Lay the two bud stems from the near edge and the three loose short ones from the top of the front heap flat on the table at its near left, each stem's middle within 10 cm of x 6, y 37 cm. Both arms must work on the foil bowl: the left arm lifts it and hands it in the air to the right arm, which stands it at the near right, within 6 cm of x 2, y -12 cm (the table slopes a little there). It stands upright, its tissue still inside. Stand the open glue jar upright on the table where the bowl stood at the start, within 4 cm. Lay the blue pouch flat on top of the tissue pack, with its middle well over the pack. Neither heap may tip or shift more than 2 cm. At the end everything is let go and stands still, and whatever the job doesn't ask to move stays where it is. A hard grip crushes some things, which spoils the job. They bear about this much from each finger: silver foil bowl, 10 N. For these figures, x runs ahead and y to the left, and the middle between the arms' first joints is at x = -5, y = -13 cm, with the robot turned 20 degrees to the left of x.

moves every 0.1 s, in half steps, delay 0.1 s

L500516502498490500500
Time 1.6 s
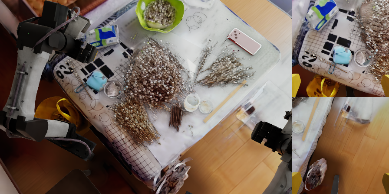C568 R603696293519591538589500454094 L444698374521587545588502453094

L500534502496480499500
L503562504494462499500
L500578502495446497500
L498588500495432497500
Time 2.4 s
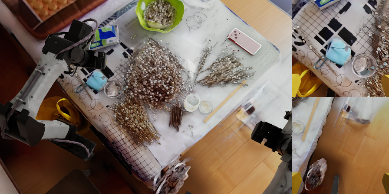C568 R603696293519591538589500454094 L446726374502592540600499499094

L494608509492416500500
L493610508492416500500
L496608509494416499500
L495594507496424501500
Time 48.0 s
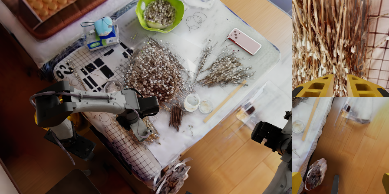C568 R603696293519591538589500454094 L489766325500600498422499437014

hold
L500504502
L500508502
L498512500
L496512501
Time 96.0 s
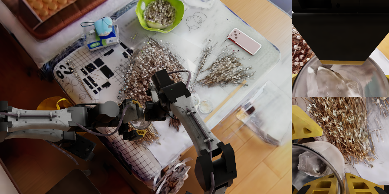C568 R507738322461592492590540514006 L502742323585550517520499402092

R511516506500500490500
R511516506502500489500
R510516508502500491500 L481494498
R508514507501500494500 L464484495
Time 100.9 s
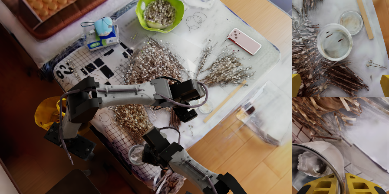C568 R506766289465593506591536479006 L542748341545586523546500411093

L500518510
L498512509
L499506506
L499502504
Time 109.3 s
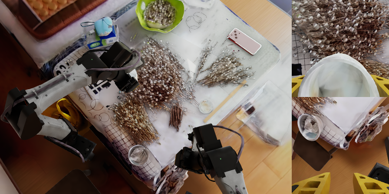C568 R536730279464593506591536480025 L480733363539587530560500420062

L424548506502512498490
L455568501500514498490
L470574502500514498490
L484580499499512496490
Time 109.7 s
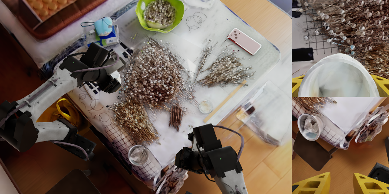C568 R536730279464593506591536480025 L468744365539587529560501420062

L489584498501510496490
L493580497499508496490
L493578495498506498490
L495562495496506499490
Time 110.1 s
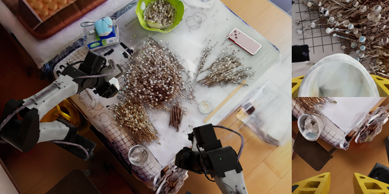C568 R536730279464593506591536480025 L465757365541586531558502418062

L499550494494506501490
L504538497496504499490
L504534499
L504526497
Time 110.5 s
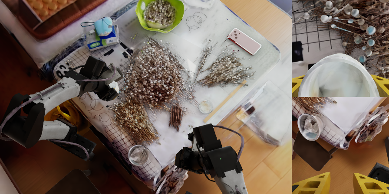C568 R536730279464593506591536480025 L465763365541586530557501418062

L504516497
L504508499
L504506501
L504506501
L506506501
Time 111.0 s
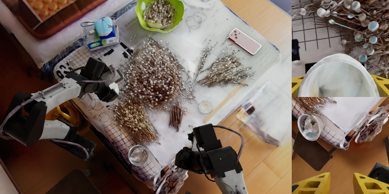C568 R536730279464593506591536480025 L464765365541586529557501418062

L504504499
L504502499
hold
hold
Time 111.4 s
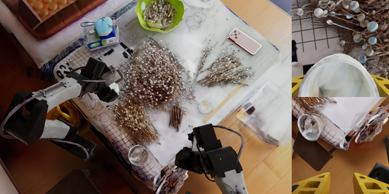C568 R536730279464593506591536480025 L465765364542586528556499417062

hold
hold
L500500500500500500533
L500500500500500500533
L500500500500500500519
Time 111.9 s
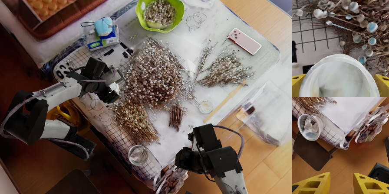C568 R536730279464593506591536480025 L465765364542586528556499417093

hold
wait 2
L502470508506500499500
L505440515511500496500
L495430505505500497500
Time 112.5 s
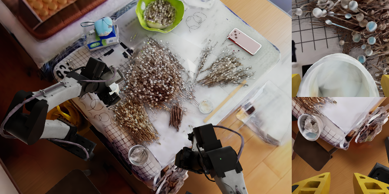C568 R536730279464593506591536480025 L464764363541587526556499417093

L488424500504500499500
L482412493
L483394495507502496500
L486378503513502493500
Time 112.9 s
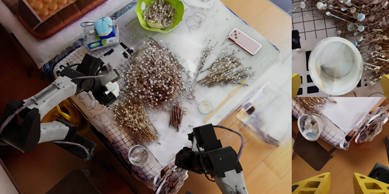C568 R536730279464593506591536480025 L460752360539589524557497418093

L489376504513502493500
L490400502511502494500
L493418504511502494500
L496446503509502496500
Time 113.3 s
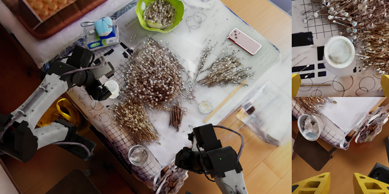C568 R536730279464593506591536480025 L458740360540588525557497418093

L501462504507502496500
L502472502507502496500
L502476502505502497500
L502476502505500497500
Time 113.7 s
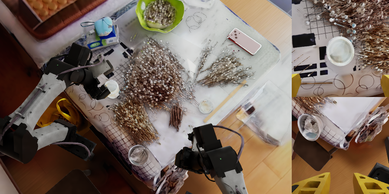C568 R536730279464593506591536480025 L458738360541588526556498417093

L502476502505500497500
L500478502505500497500
L500486502
L500494500
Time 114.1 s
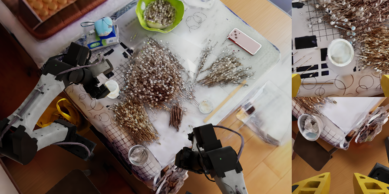C568 R536730279464593506591536480025 L458735360542586528556499417093

hold
hold
hold
hold
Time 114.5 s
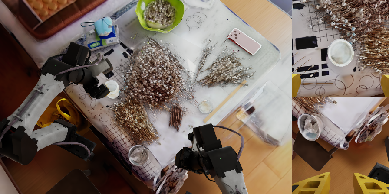C568 R536730279464593506591536480025 L458735360542586528556499417093

hold
hold
hold
hold
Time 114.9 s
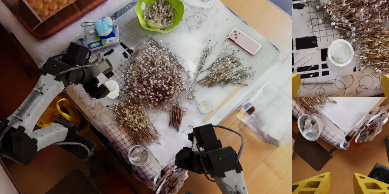C568 R536730279464593506591536480025 L458735360542586528556499417093

hold
hold
hold
hold
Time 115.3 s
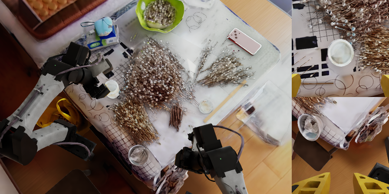C568 R536730279464593506591536480025 L458735360542586528556499417093

done
